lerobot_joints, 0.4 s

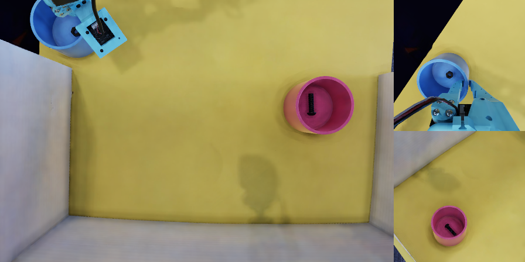R joints 68 13 8 60 18, 90 -220 47, 3 -13 -99, -62 77 -12, 8. Camera 233 -41 446, 4 -1 -100, -5 100 -1
{"j1.pos": 67.9, "j2.pos": 12.8, "j3.pos": 7.7, "j4.pos": 60.1, "j5.pos": 18.2, "grip.pos": 7}

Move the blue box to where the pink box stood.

{"j1.pos": 68.1, "j2.pos": 13.4, "j3.pos": 8.1, "j4.pos": 59.1, "j5.pos": 17.8, "grip.pos": 16}
